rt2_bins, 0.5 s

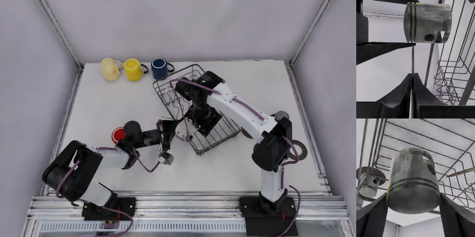R 282 -72 192, 0 -1 -100, 61 79 0, 59. L 269 24 186, 21 -98 -1, -10 -1 -99, 2. Camera -156 7 954, 51 3 -86, 0 -100 -3

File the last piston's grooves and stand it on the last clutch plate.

0 124 131 129 129 128 126 201 127 127 129 129 123 126 255
